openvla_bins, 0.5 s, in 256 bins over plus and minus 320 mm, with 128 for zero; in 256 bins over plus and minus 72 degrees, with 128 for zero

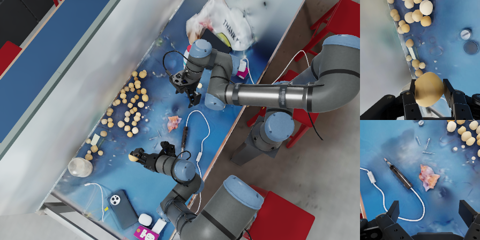R 17 -90 1297, -21 58 79, -61 -71 36, 87. L -200 164 1282, -74 -9 67, 43 70 57, 42. Camera 1413, -2 -26 -96

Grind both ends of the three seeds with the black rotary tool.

129 154 152 111 104 95 255 128 128 128 128 128 128 3
